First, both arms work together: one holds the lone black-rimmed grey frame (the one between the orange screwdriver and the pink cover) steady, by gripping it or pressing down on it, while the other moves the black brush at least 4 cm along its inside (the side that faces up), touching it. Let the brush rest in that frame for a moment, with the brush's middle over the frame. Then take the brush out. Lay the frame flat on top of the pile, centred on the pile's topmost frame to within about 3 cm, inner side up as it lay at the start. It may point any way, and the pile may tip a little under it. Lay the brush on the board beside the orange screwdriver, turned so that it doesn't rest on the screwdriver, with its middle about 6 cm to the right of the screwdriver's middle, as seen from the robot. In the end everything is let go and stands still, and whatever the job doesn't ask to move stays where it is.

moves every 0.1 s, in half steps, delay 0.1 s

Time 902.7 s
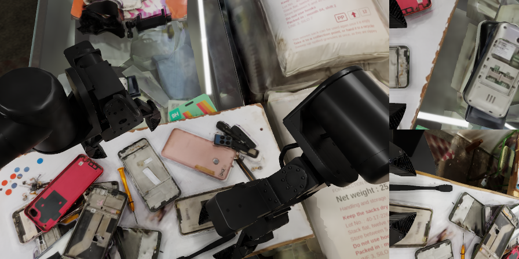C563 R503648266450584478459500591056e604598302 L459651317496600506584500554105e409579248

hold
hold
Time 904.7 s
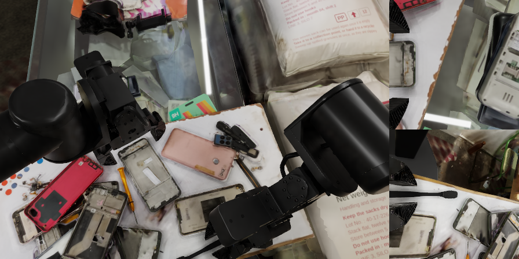C563 R505652264451584477458500591025e607595301 L462655315496600506584500554095e409581248

R503508499 L498508499
R501508498 L498506499
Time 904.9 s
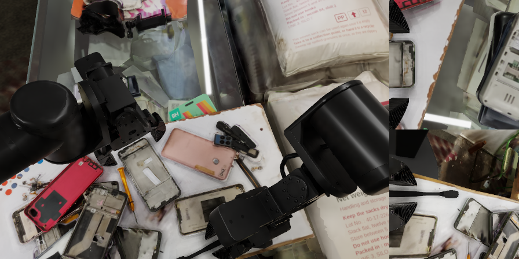C563 R505653264451584478458499591025e607595301 L462656315496600506584500554095e409581248

R501508498 L498506499
R501508498 L497506501
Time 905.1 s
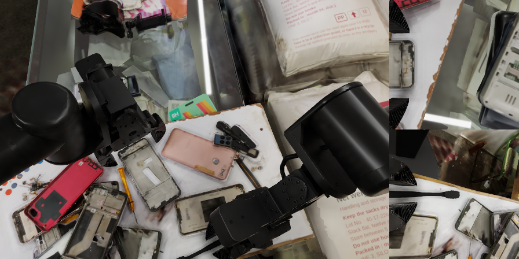C563 R505653264451584478458499591025e608595301 L462656315496600506584500554095e409581248

R503508499 L498506499
R500500500500500500500 L500500500
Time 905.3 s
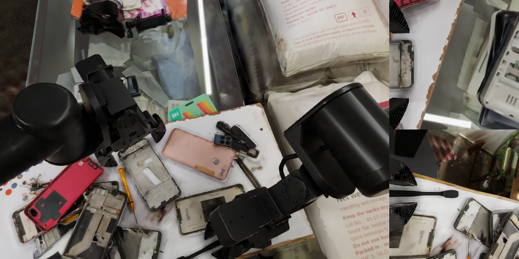C563 R504653264450584477458499591025e608595301 L462657315496600506584500554095e409581248

L500500500
R502500501
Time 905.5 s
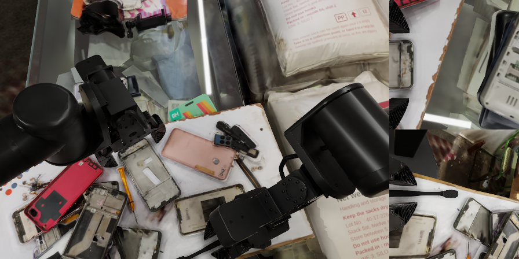C563 R504653264450584478458499591025e608595301 L462657315496600506584500554095e409582248

hold
hold
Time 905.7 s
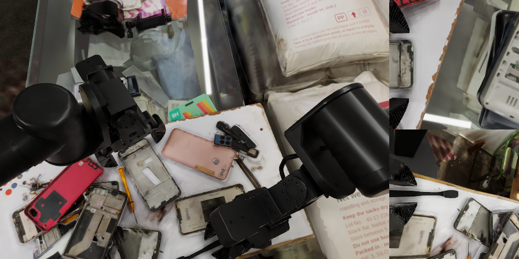C563 R504653264450584478458499591024e608595301 L462657315496600506584500554094e409582248

R500502500500500500492 L498498499500500500492
R500502500500500500492 L498496499500498500492
R499502502500500500478 L498496499500498500471
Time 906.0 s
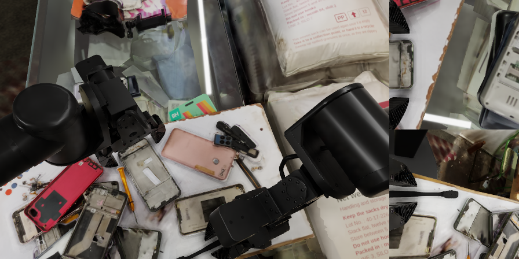C563 R504653264450584477458499591019e608595301 L463657314496600506584500554090e409582248

R501502503500500500481 L498498499500500500474
R502502501500500500489 L497498501500500500481
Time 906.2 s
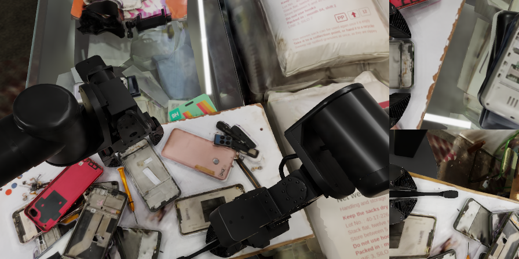C563 R504653264450584477457499590009e608595301 L462656315496600506584500555073e409581248

R500502500500500500492 L500502500500500500491
R500502500500500500492 L500502500500500500491
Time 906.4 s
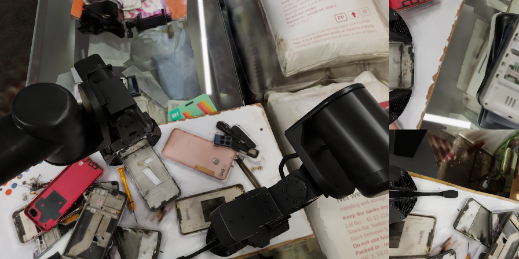C563 R504653264450584477457499591009e608595300 L462656315496600506584500555073e409581248

R502502501500500500492 L498502499500500500491
R502486501501508498492
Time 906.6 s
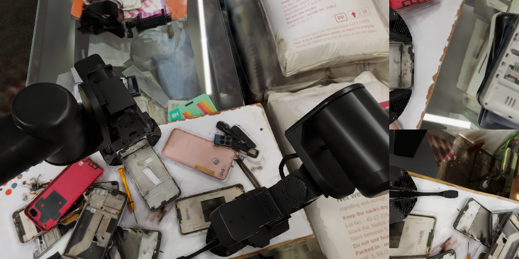C563 R505653264451584478459500591009e608595301 L462656315496600506584500555073e409581248

R502470501500516496492
R487460520502524496492
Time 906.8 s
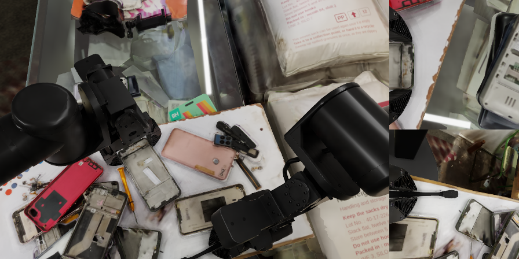C563 R505651263451585479463501593009e606594302 L462656315496600506584500555073e409581248

R481460533503532495492
R479476541501536494492
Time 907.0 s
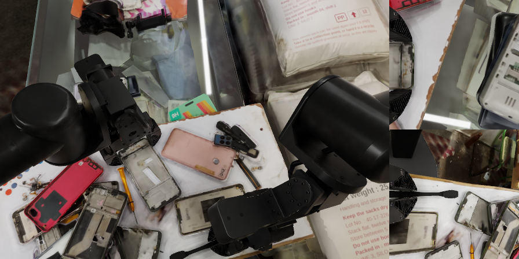C563 R504647266451586486474501597009e603592305 L462656315496600506584500555073e409581248

R477490549501536494492
R481496546500536491492
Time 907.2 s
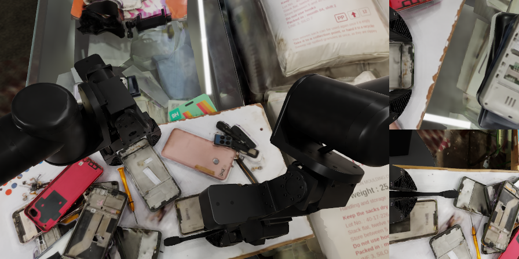C563 R502646271452587493488501599009e600589307 L462656315496600506584500555073e409581248

R479498545500536491492
R479500545499536493492
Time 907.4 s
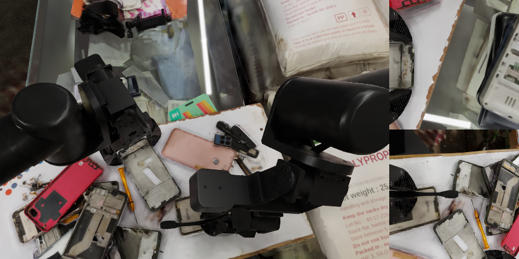C563 R499645277455589502505501600009e597588308 L462656315496600506584500555073e409581248

R482502544499536493492
R485512533499530493492
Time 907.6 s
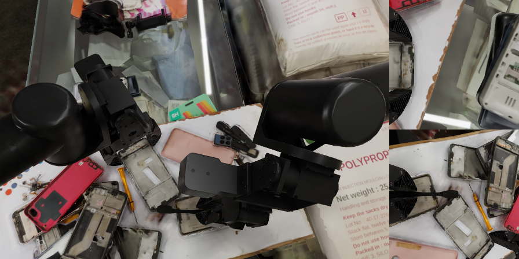C563 R498646282458590507517500598009e595588309 L462656315496600506584500555073e409581248

R490522520498526495492
R488520510499520497492
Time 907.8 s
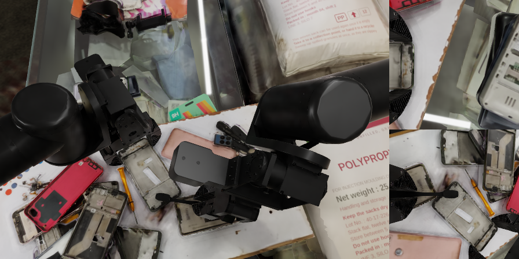C563 R497647284460591511526500597009e594589310 L462656315496600506584500555073e409581248

R487516504498516499492
R476512508498520499492
